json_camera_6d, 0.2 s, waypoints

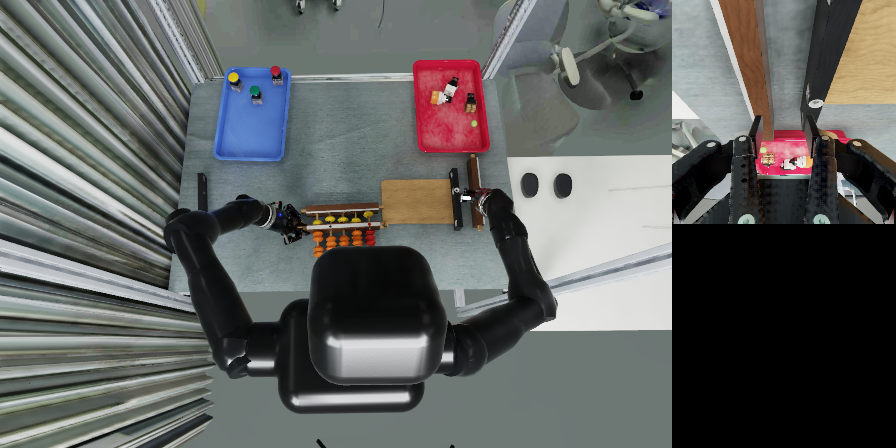R 437 -104 1239, 2 -29 96, -100 0 2, 43. L -100 19 1273, 64 24 73, -7 -93 37, 21. Camera 1247, -2 -30 -96
{"right": {"position": [0.437, -0.104, 1.239], "rotation": [0.005, 0.956, 0.292, -1.000, 0.000, 0.016], "gripper": 0.043}, "left": {"position": [-0.100, 0.019, 1.273], "rotation": [-0.765, 0.290, 0.575, -0.072, -0.926, 0.370], "gripper": 0.021}}

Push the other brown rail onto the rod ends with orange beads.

{"right": {"position": [0.445, -0.102, 1.247], "rotation": [0.005, 0.957, 0.292, -1.000, 0.000, 0.016], "gripper": 0.044}, "left": {"position": [-0.100, 0.019, 1.273], "rotation": [-0.764, 0.290, 0.577, -0.071, -0.926, 0.371], "gripper": 0.000}}
